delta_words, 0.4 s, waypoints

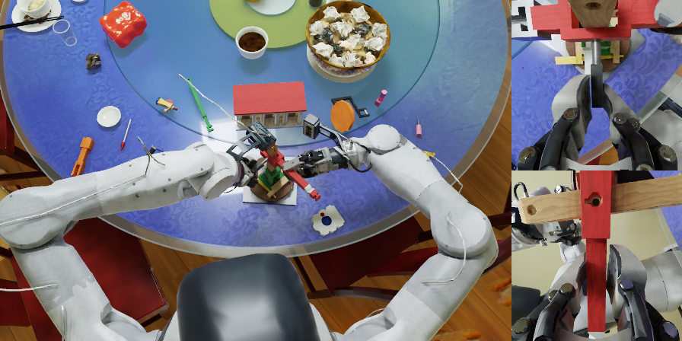R 68 944 365, -98 6 -20, 9 99 -11, 19. L -16 954 364, 38 87 33, 67 -1 -74, 10. Camera 1139, -1 93 36, 100 1 0

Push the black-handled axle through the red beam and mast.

R right 0 tipaway 0 close 19 L right 8 down 1 away 8 tipaway 0 close 10
